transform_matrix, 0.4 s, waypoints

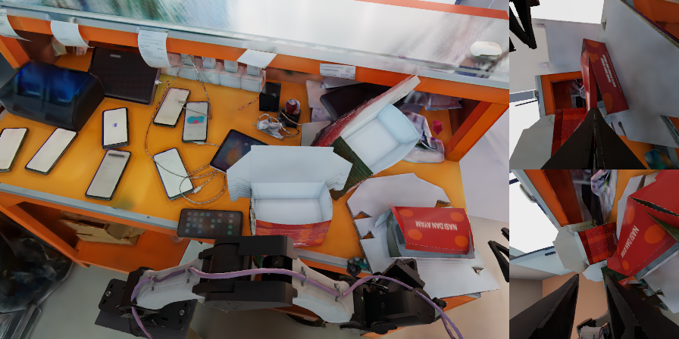R 254 -394 192, 75 64 -17, -30 9 -95, 36. L 203 -252 97, 80 -51 -33, -26 20 -94, 0. Camera -97 37 812, 54 12 -83, 22 -97 0
right matrix: 0.594 -0.296 0.748 0.254 -0.763 0.087 0.641 -0.394 -0.255 -0.951 -0.174 0.192; gripper: 0.036
left matrix: -0.544 -0.262 0.797 0.203 -0.839 0.197 -0.508 -0.252 -0.024 -0.945 -0.327 0.097; gripper: 0.000

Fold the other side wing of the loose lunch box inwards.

right matrix: 0.618 -0.336 0.711 0.252 -0.768 -0.066 0.636 -0.417 -0.167 -0.939 -0.299 0.162; gripper: 0.021
